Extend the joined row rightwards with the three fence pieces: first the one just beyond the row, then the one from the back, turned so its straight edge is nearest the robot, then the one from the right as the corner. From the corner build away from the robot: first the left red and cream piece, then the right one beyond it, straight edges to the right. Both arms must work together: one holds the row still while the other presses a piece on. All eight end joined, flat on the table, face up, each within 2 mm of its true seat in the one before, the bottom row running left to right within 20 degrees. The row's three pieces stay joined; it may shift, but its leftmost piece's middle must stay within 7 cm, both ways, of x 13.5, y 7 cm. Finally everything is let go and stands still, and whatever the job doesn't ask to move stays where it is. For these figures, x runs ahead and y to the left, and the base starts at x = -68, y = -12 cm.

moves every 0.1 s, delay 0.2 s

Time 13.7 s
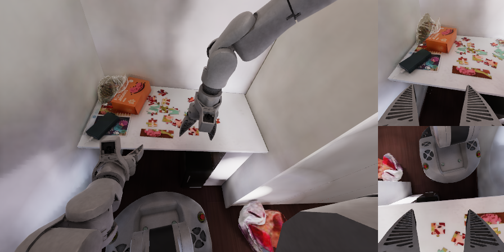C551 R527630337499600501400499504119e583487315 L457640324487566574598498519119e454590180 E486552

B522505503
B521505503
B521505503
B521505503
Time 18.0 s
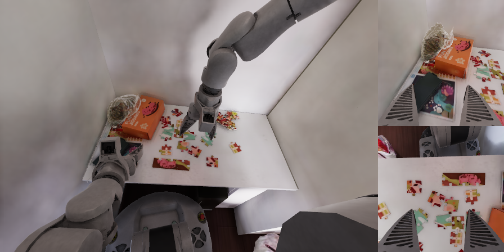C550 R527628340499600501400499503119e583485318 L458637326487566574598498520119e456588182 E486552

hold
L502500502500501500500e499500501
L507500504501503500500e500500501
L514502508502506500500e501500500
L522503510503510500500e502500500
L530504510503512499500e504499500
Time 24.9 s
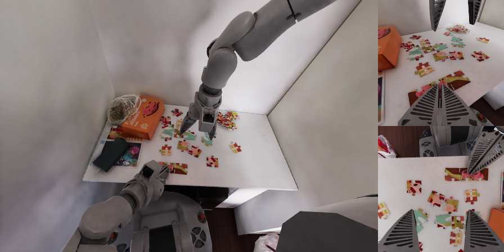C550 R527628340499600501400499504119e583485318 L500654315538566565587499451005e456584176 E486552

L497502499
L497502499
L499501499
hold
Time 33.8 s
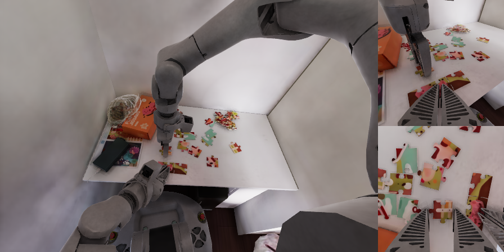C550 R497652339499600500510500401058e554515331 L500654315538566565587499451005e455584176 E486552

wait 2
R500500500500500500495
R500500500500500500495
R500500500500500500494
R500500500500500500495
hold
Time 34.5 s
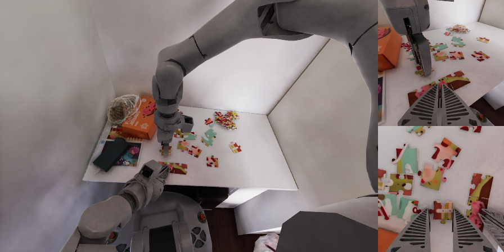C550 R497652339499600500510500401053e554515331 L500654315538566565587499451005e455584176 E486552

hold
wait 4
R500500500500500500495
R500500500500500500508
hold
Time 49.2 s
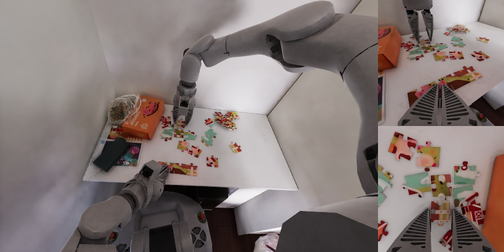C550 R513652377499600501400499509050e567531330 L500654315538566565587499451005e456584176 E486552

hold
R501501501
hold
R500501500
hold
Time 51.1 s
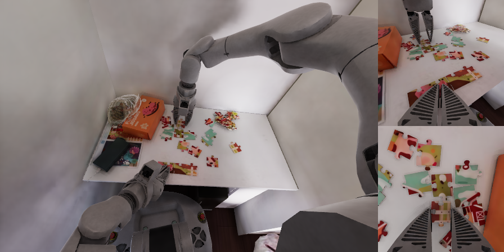C550 R513652377500600501400500508045e567532330 L500654315538566565587499451005e456584176 E486552

R499500500
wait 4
R500500500500501500495
R500500500500501500495
R500500500500500500495
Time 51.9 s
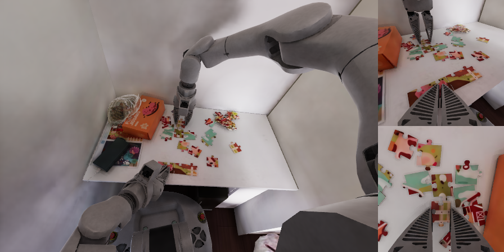C550 R513652377500600501400500508041e567532330 L500654315538566565587499451005e456584176 E486552

R500500500500500500508
hold
R500498500
R500496500
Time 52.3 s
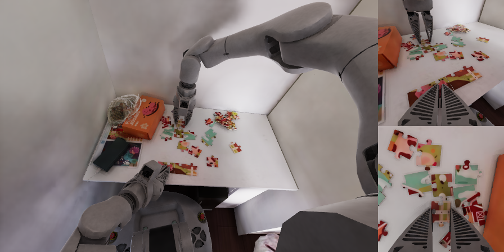C550 R513652377500600501400500508041e567531330 L500654315538566565587499451005e456584176 E486552

R500482501
R500469502
R499460503
R499456503
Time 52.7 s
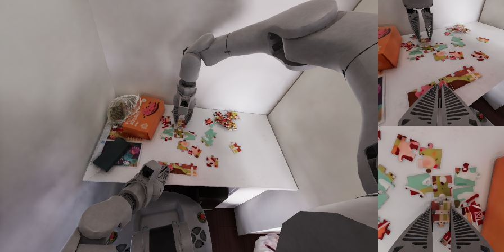C550 R513649376500600501400500508041e568529330 L500654315538566565587499451005e456584176 E486552

R497471504
R497488503
R497496500
R497497500
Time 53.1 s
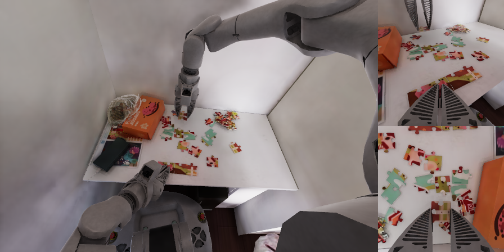C550 R514637377501600502400501508041e571521330 L500654315538566565587499451005e455584176 E486552

R497497500
R497497500
R498497500
R499499500
hold
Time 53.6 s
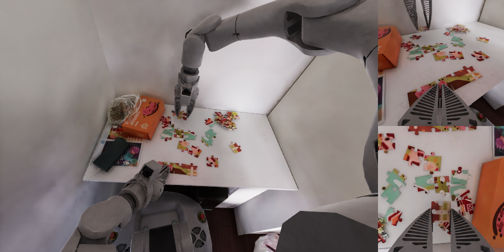C550 R513636377500600502400500509041e571521330 L500654315538566565587499451005e455584176 E486552

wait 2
R500498500
R500495500
R500486501
R500479500
R500473501
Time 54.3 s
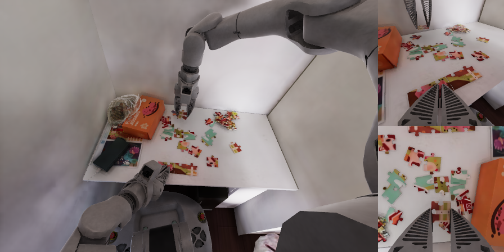C550 R513635377500600501400500509041e571520330 L500654315538566565587499451005e455584176 E486552

R500470502
R500482502
R500494502
hold
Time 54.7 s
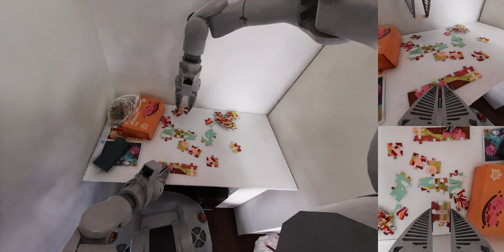C550 R513625377500600501400500509041e573515330 L500654315538566565587499451005e455584176 E486552

hold
R501501500e500500500
R504504498500497499500e502501500
R509509495501493498500e504501499
R512514492502490498500e507501499
R515518488502487497500e510502498
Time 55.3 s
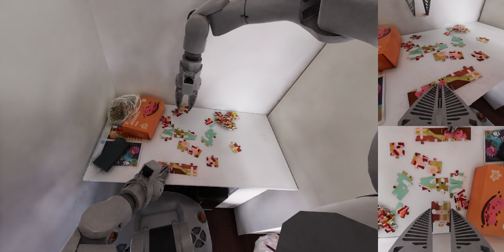C550 R514624377501600502400501505041e573515330 L500654315538566565587499451005e455584176 E486552

R518520485501484496500e510502498
R519522479501482497500e512502497
R520524474500480497500e515502496
R520523471500478497500e515503496
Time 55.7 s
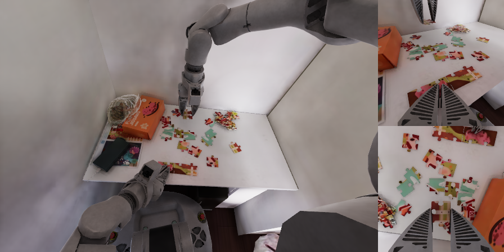C550 R520631372504600506401505485041e577515329 L500654315538566565587499451005e455584176 E486552

R519523468499476497500e515503496
R519523463498474498500e516503495
R518522459497474499500e517503494
R517519456496474499500e517503494
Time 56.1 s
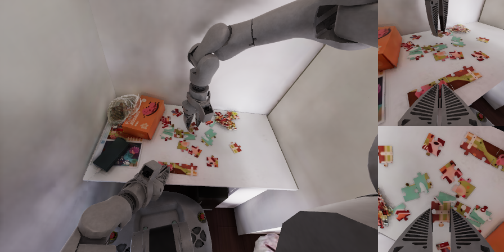C550 R527640362506599508412509453041e583516327 L500654315538566565587499451005e455584176 E486552

R516516455496473499500e516503493
R516515454496473500500e516503493
R515512454496475500500e516503492
R513509456496476500500e515503493
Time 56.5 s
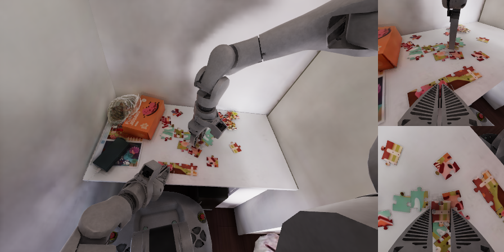C550 R534647346504600507438508422041e589517325 L500654315538566565587499451005e455584176 E486552

R511507458496477501500e514503493
R510505461496479501500e513503493
R508503465497481501500e512503493
R507503469498484501500e510503494
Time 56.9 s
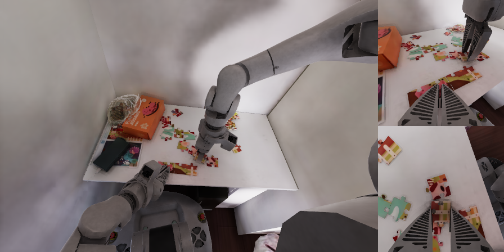C550 R538650330502600503468504405041e595518321 L500654315538566565587499451005e455584176 E486552

R505502473498487501500e508503495
R504500479498489501500e507502496
R504500484498492500500e505502497
R503501490499495500500e503501498
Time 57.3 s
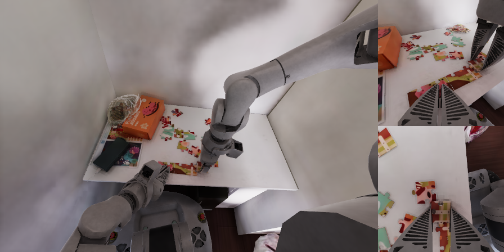C550 R539651319499600501490501400041e599519319 L500654315538566565587499451005e455584176 E486552

R501501495e501501499
R501501497
R501502498
R501502499
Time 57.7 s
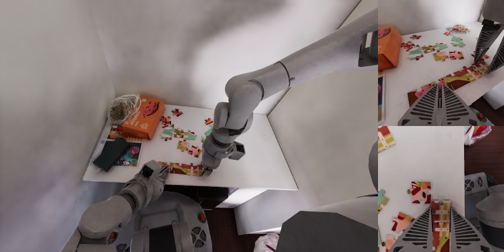C550 R540651317499600500496500400041e600519318 L500654315538566565587499451005e455584176 E486552

R501501499
R501501498
hold
hold
hold
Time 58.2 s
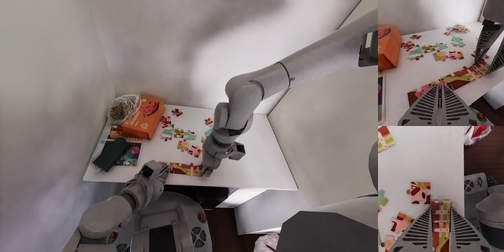C550 R540651316499600500496500400041e600519318 L500654315538566565587499451005e455584176 E486552

R500502499
R501502500
R501502500
hold
R499501500
R499502500
R499502500
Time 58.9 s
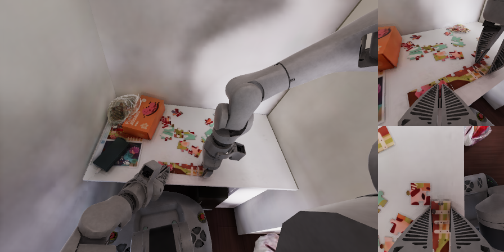C550 R541651316499600500497500400041e600520318 L500654315538566565587499451005e455584176 E486552

hold
hold
hold
hold
R500501500
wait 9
R500501500
R499501501
hold
hold
R499500500
hold
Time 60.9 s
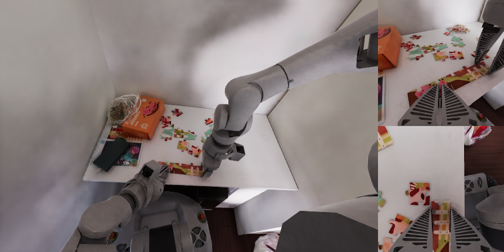C550 R540652316499600500497500400041e600520318 L500654315538566565587499451005e455584176 E486552

R500500500
hold
hold
hold
R500501500
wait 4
R500499500
R500498500
hold
hold
R500500500500501500500
hold
hold
R500501499
R499501500
hold
R499501499
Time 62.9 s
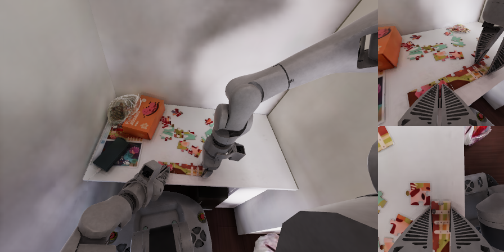C550 R540652316499600500496500400041e600520318 L500654315538566565587499451005e455584176 E486552

hold
hold
R500501500
hold
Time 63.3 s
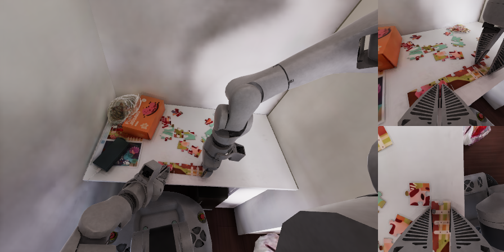C550 R540652316499600500496500400041e600520318 L500654315538566565587499451005e455584176 E486552

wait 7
R500499500
R500498500
R500497501
R500497501
R500498500
hold
hold
hold
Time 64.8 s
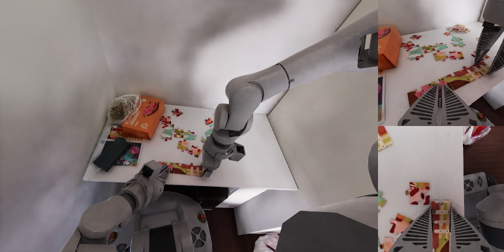C550 R540652316499600500495500400041e600520318 L500654315538566565587499451005e455584176 E486552

hold
hold
hold
hold
hold
hold
hold
R500501500
hold
hold
R500502500
R500502500
R500502500
hold
hold
hold
R499502501
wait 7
R500499500
R500498500
hold
hold
R501500500
R501500500500499500500
R501501500
R501501498
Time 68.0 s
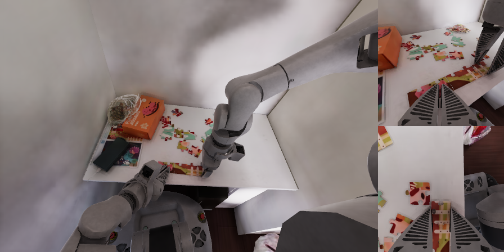C550 R540652316499600500496500400041e600520318 L500654315538566565587499451005e455584176 E486552

R501501499
R501502499
R501502499
R501502498
R501501499
hold
R501501500
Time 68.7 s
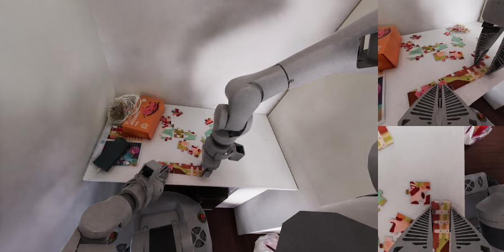C550 R540652316499600500496500400041e600520318 L500654315538566565587499451005e455584176 E486552

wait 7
R500499500
R500498500
hold
hold
R500500499
hold
hold
R500501500
R501501500
hold
hold
R500501501
hold
hold
hold
R500501500
hold
hold
hold
hold
hold
hold
R500499501
R500498501
R500497501
R500497500
R500498499
R500498499
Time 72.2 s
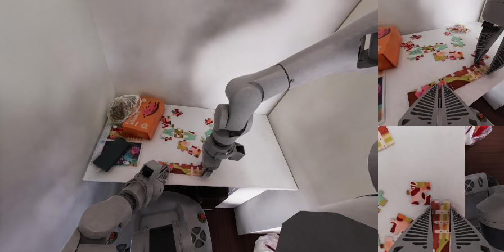C550 R540652317499600501497501400041e600520318 L500654315538566565587499451005e455584176 E486552

R500499499
R500499498
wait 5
R500501499
hold
R500502500
hold
hold
R500502500
R500502501
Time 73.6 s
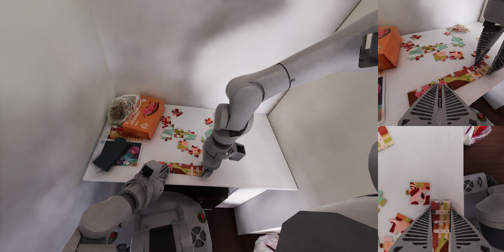C550 R540652316499600500497500400041e600520318 L500654315538566565587499451005e455584176 E486552

R500502501
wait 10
R500499500
hold
hold
R500500501
hold
R500501500
hold
R499501500
R499501501
hold
R499501499
R499501498
R500501499
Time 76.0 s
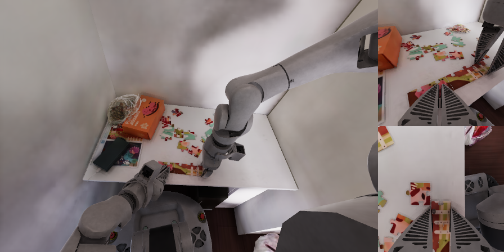C550 R540652316499600501496501400041e600520318 L500654315538566565587499451005e455584176 E486552

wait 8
R500500500499501500514
R500499500499501500506
R500498501
R500496501
R500491500
R500486499
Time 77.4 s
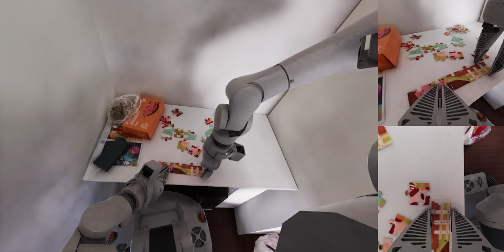C550 R540652316499600500496500400048e600520318 L500654315538566565587499451005e455584176 E486552

R500490500
R500495502
R500498501
hold
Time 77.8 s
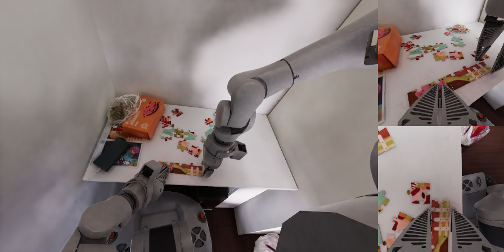C550 R540649316499600500496500400048e601518318 L500654315538566565587499451005e455584176 E486552

hold
hold
hold
hold
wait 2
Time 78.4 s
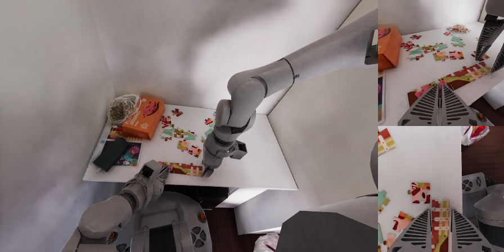C550 R540649316499600500496500400048e601518318 L500654315538566565587499451005e455584176 E486552

R498500500500501500500e500500500
R493500498500506502500e503501498
R488501497499513505500e508501495
R481501498498520508500e512502491
R479499505499526508500e514503489
R481498512499532508500e516504487
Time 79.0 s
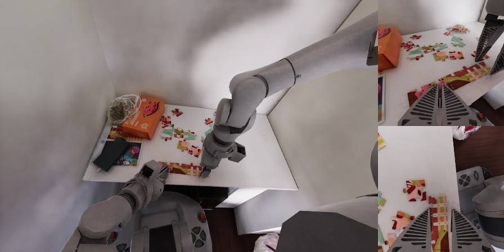C550 R537648314494600498483497401048e602518316 L500654315538566565587499451005e455584176 E486552

R487499519499536507500e518504485
R495499527500540505500e517505484
R507500530500542502500e517505483
R519502529499542499500e516506483
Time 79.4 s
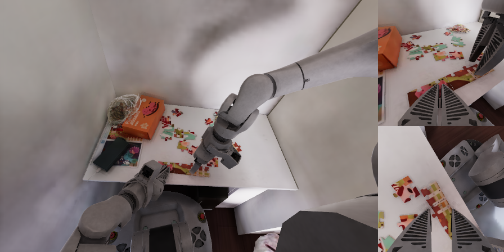C550 R530647318484599501440491420048e608519311 L500654315538566565587499451005e455584176 E486552

R529504524497541496500e514507484
R536505516496539494500e513507484
R538506508495534493500e511506485
R535506501495528494500e509505487
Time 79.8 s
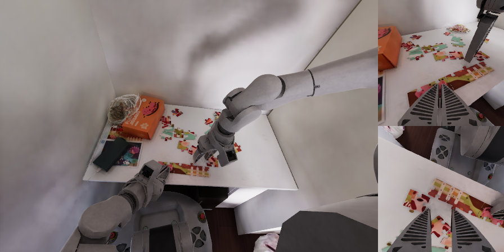C550 R538648326489599506406492467048e614521304 L500654315538566565587499451005e455584176 E486552

R529506497496521495500e507503490
R519503498498513496500e504502494
R509502500499505498500e501502498
R504502499
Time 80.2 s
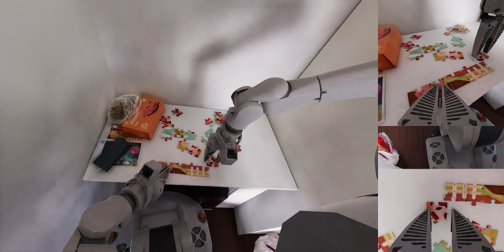C550 R549649325498600502400498502048e618523300 L500654315538566565587499451005e455584176 E486552

R503502499
R502502498
R502501498
R502501498
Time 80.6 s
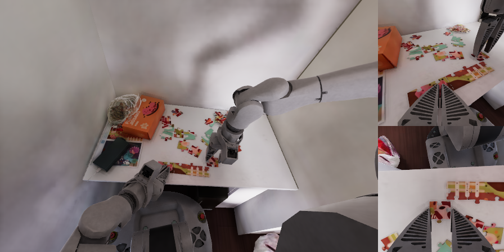C550 R551649326499600501400499505048e618523299 L500654315538566565587499451005e455584176 E486552

R501501499
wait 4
R501502500500500500509
R501503500500500500509
R500503500500500500506
R500503501
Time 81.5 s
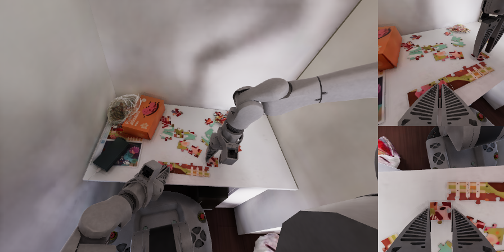C550 R551650325500600501400500506053e618523299 L500654315538566565587499451005e455584176 E486552

R499504502
R499504502
R499503503
R499502503e497496504
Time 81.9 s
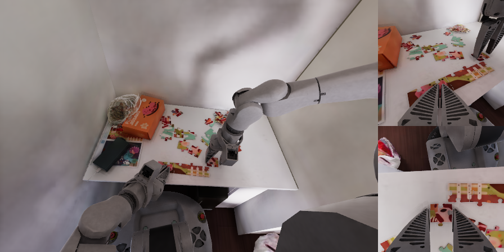C550 R551651324500600500400500505055e618523300 L500654315538566565587499451005e455584176 E486552

R499502504e497496505
R499501504
R499501503
R499502502
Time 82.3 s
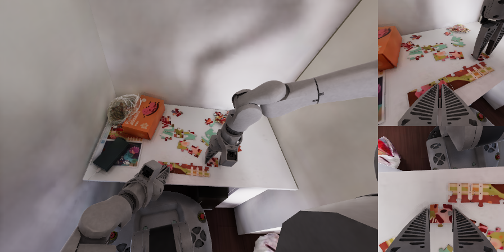C550 R551652325500600500400500505055e617523301 L500654315538566565587499451005e455584176 E486552

R499502501
hold
hold
hold
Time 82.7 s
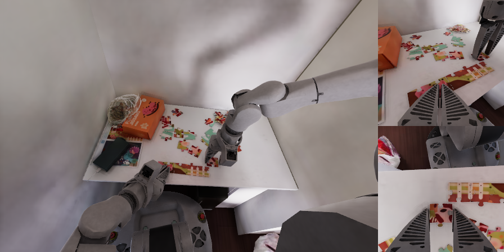C550 R551652325500600501400500505055e617523301 L500654315538566565587499451005e455584176 E486552

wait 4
R500501500500500500495
R500501500500500500495
R501501501500500500494
R500501501500500500495
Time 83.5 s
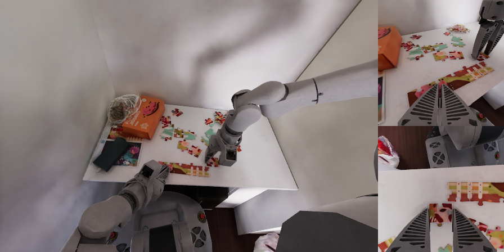C550 R551652325500600501400500506053e617523301 L500654315538566565587499451005e455584176 E486552

R500500500
R499499500
hold
hold
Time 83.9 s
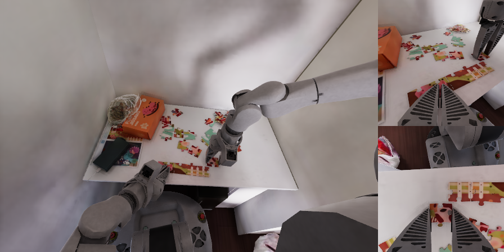C550 R551652325500600501400500506048e617523301 L500654315538566565587499451005e455584176 E486552

hold
hold
hold
hold
hold
hold
hold
hold
R500501500
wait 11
R500501501
hold
hold
hold
hold
hold
R500501501500500500495
R500501501500500500495
R500501501500500500495
R500501501500501500508
hold
R500499500
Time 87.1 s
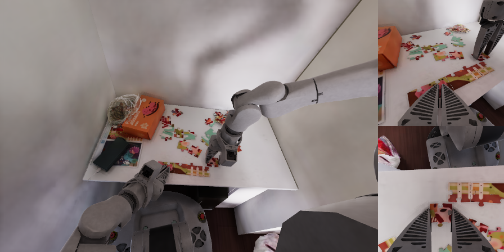C550 R551652325500600501400500505048e617523301 L500654315538566565587499451005e455584176 E486552

R500497501
R500489501
R500481499
R500487498
